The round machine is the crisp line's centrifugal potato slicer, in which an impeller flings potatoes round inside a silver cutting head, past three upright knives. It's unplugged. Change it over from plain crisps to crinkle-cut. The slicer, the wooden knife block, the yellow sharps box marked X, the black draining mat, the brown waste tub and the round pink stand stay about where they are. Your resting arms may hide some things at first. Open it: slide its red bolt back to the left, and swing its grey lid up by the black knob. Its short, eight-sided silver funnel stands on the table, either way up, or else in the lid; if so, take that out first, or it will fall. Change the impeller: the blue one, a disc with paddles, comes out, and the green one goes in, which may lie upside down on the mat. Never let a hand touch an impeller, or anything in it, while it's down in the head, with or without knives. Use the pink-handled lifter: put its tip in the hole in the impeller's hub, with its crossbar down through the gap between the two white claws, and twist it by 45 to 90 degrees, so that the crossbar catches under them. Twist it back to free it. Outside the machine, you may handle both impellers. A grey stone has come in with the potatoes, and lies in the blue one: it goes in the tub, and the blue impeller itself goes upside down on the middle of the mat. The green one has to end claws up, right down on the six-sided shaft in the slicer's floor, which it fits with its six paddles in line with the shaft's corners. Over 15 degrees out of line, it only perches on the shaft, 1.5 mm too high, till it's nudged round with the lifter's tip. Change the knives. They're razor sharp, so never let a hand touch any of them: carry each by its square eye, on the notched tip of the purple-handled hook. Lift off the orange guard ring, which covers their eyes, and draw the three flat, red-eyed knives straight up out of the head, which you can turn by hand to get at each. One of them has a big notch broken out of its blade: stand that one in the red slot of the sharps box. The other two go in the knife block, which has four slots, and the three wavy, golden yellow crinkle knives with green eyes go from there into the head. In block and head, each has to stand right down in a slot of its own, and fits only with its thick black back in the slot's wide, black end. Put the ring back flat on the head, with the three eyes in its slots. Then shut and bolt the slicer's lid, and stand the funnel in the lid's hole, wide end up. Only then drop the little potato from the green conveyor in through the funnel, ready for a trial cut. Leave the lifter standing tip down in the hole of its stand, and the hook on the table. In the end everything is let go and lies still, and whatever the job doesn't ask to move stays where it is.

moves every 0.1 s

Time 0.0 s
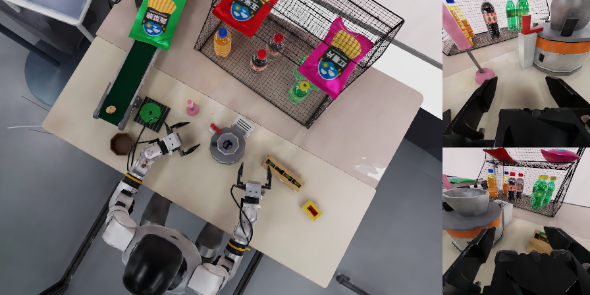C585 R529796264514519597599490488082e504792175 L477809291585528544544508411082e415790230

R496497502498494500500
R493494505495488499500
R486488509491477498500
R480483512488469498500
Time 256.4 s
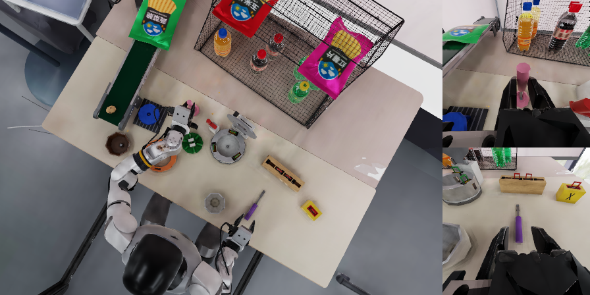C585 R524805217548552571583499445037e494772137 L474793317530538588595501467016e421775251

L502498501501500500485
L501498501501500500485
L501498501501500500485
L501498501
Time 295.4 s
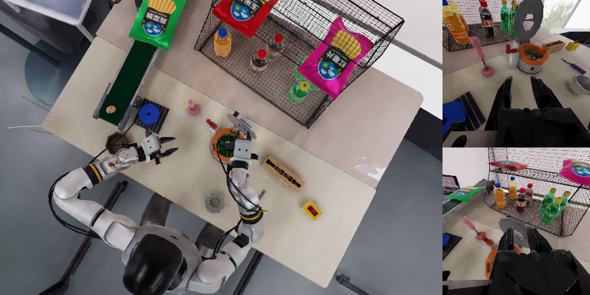C585 R517762289512544589599498488017e522764211 L461787281585538537544490411030e389746240

R504487526479498502488 L455472522512465496500
R502496511476499503486 L463473520513473498500
R502502502477500504492 L473477516511479497500
R501503498486500503500 L485486510506488496500
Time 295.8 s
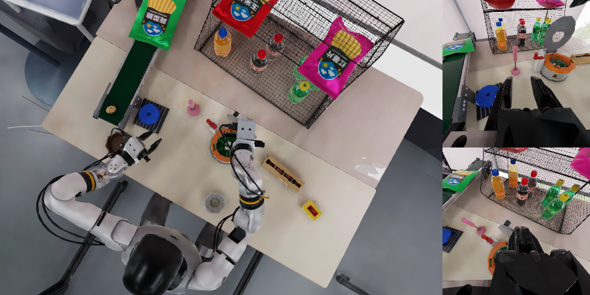C585 R518761294510565576599497490000e519748220 L448779287569530566569501428030e391732239

R500500498494500501500 L490499503500494499500
R499495500 L494505500498497500500
R498491502 L495507499498498502500
R498489502 L496507498498499502500
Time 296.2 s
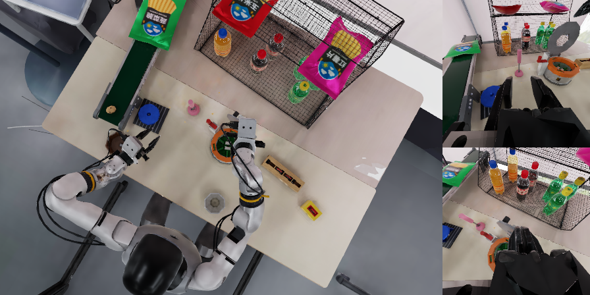C585 R518762293509568573599497490000e519746221 L447778288566528569572501431030e392731239

R498489502 L496507498498499502500
R499491501 L497506498
R499494501 L498504499
R500496501 L499502499
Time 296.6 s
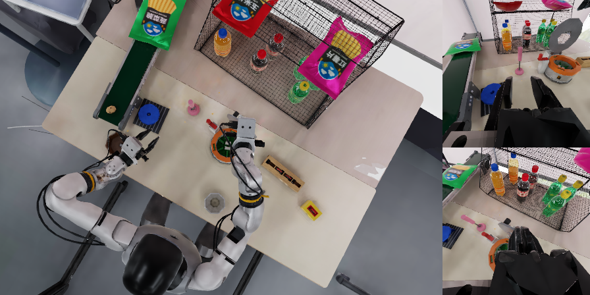C585 R517760294509567574599497490000e518745221 L446779288566530569572501431030e392731239

R500497501
hold
hold
hold
R500504507
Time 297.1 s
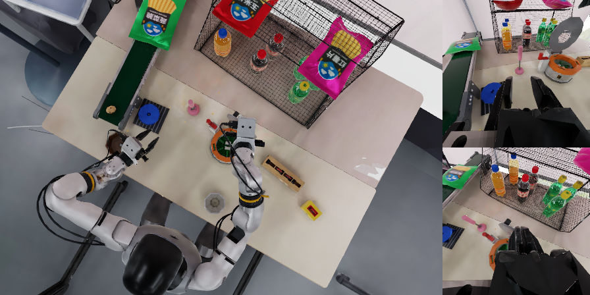C585 R517760294508567574600498491000e518745221 L446780288565530569573501431030e392731239

R500509515500499500500
R502515520
R503520522
R505521519
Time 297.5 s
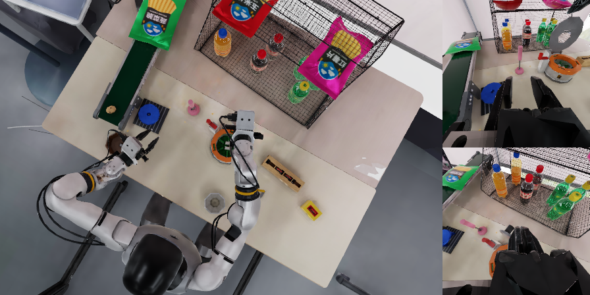C585 R516765301507567574600499492000e515743223 L446780288565530569572501431030e392731239

R506519517
R503516507
R500512500
R494508491
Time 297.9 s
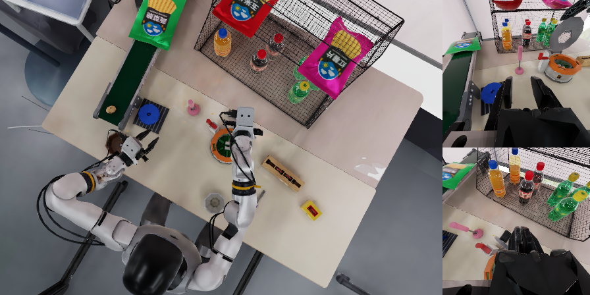C585 R517769303509566574600497490000e513745224 L446780288565530569572501431030e392731239

R489506487
R484505481498499501500
R480503478
R478505473
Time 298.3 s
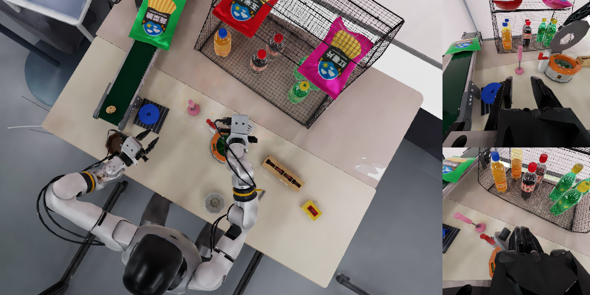C585 R513772297509568573599497490000e515752222 L446780288565530569572501431030e392731239

R475505471499498500500
R474508470
R476509471499498500500
R478514472
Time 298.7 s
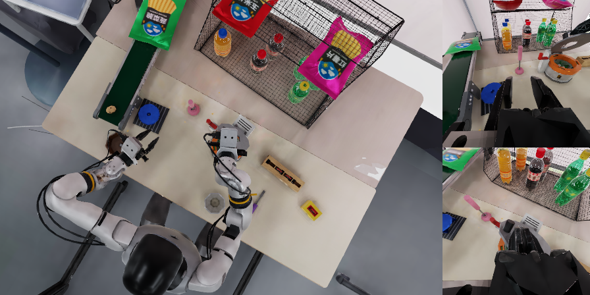C585 R505776287509569572600497490000e513764219 L446780288565530569572501431030e392731239

R480516473e500526485
R481520474e504525481
R480524475
R479528480499497501500
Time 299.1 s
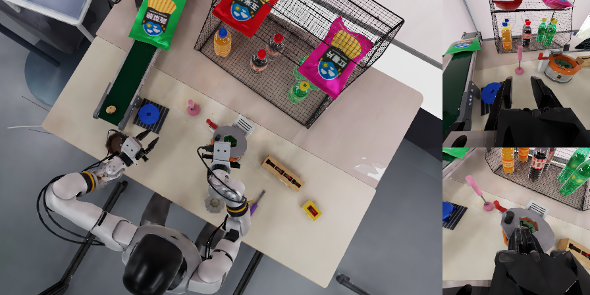C585 R500783278509569572600498491000e513773213 L446780288565530569572501431030e392731239

R484526486
R489522490
R492519493
R493517496e502507489
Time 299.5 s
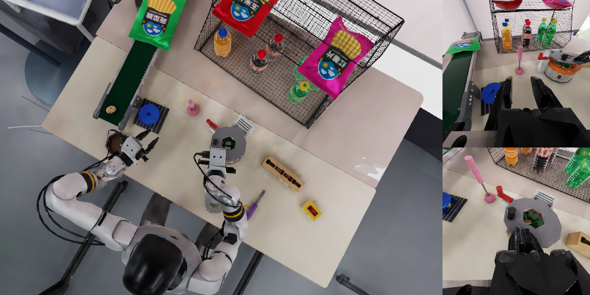C585 R497790275508569572600498491000e512779209 L446780288565530569572501431030e392731239

R494516497e503506490
R495514497
R495513497
R496512497
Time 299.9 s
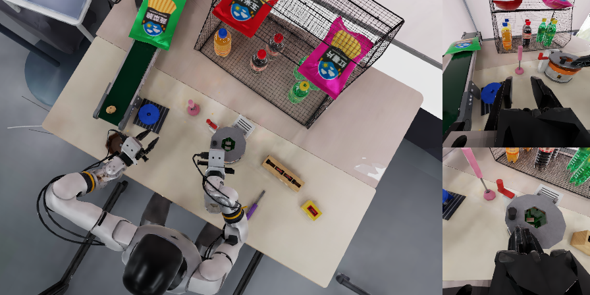C585 R496794274508569572600498491000e512780207 L446780288565530569572501431030e392731239

R497512497
R497512497
R497511497
R497508497
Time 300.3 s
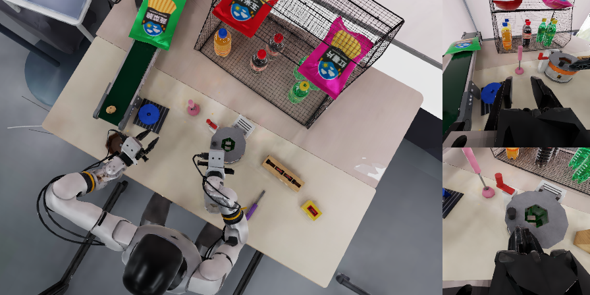C585 R496797274508569572600497491000e512781205 L446780288565530569572501431030e392731239

R497505497
R497505497
R497505497
R497505497
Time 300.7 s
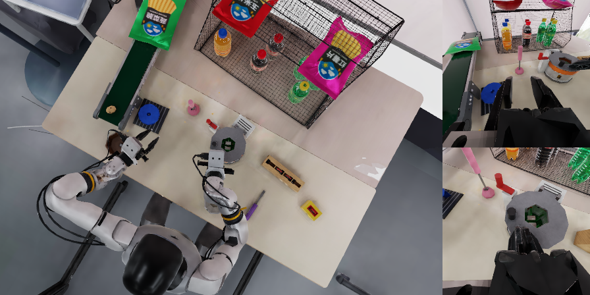C585 R496797274508569572600497491000e512781205 L446780288565530569572501431030e392731239

R497504497
R497504497
R498504498
R499504498
R500504498
R499503498
R499503499
R500502499
R500502499
R500502499
R500502499
R500502499
R500502499
R500502499
R499502499
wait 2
R499492492 L509502502499501500500
